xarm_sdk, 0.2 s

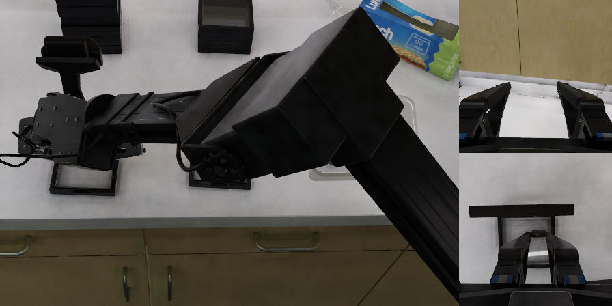R 454 32 32, 44 -16 -89, -21 -97 7, 21. L 292 313 488, 99 7 10, 7 -100 -2, 65. Camera 1 0 701, 53 -19 -83, -21 -97 9
right.set_servo_cartesian([454.3, 32.3, 31.9, 175.6, -27.2, -10.3])
right.set_gripper_position(276)
left.set_servo_cartesian([291.8, 312.5, 487.8, -10.8, -84.0, -165.3])
left.set_gripper_position(850)

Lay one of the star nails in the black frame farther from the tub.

right.set_servo_cartesian([458.7, 30.6, 36.9, 175.9, -27.7, -10.9])
right.set_gripper_position(215)
left.set_servo_cartesian([291.8, 312.5, 488.0, -11.1, -84.0, -164.9])
